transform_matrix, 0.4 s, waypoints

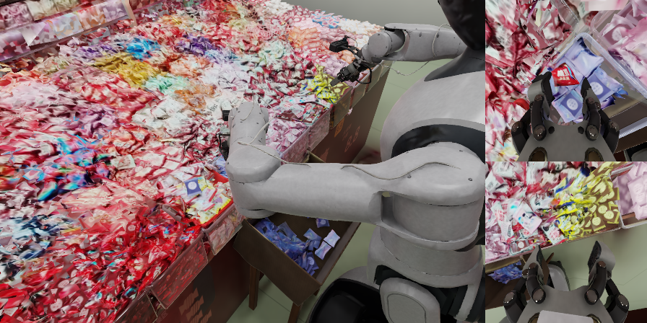R 419 -467 264, 56 -15 -82, -26 -96 0, 90. L 557 18 150, 41 -25 -88, -67 -73 -11, 52. Camera 41 650 882, 44 -58 -69, -79 -61 0
right matrix: 0.789 -0.264 0.555 0.419 -0.214 -0.965 -0.155 -0.467 0.576 0.003 -0.817 0.264; gripper: 0.090
left matrix: 0.619 -0.671 0.407 0.557 -0.634 -0.734 -0.246 0.018 0.463 -0.106 -0.880 0.150; gripper: 0.052

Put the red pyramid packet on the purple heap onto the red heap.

right matrix: 0.788 -0.266 0.555 0.419 -0.215 -0.964 -0.156 -0.467 0.576 0.003 -0.817 0.264
left matrix: 0.618 -0.674 0.405 0.557 -0.636 -0.731 -0.247 0.018 0.462 -0.105 -0.881 0.141; gripper: 0.053
